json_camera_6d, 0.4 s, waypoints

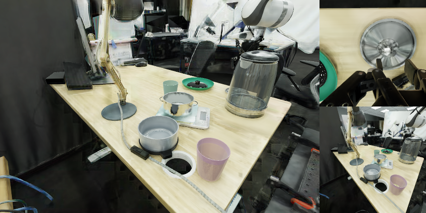R 412 -150 788, -9 92 39, 67 35 -65, 40. Camera 340, -1 -88 -48
{"arm": {"position": [0.412, -0.150, 0.788], "rotation": [0.735, -0.206, 0.646, 0.672, 0.346, -0.654], "gripper": 0.040}}

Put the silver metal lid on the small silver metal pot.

{"arm": {"position": [0.408, -0.095, 0.814], "rotation": [0.735, -0.201, 0.648, 0.672, 0.348, -0.654], "gripper": 0.040}}
